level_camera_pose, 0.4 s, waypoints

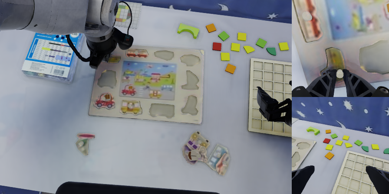R 311 662 250, -18 59 79, 98 3 20, 82. L -116 770 393, -1 100 -1, -25 -1 -97, 10. Camera 794, 0 94 33, 100 0 0
R578666312482559579598503520082 L471693348499600499475499403010

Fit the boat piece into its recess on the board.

L471693348499600499475499403024
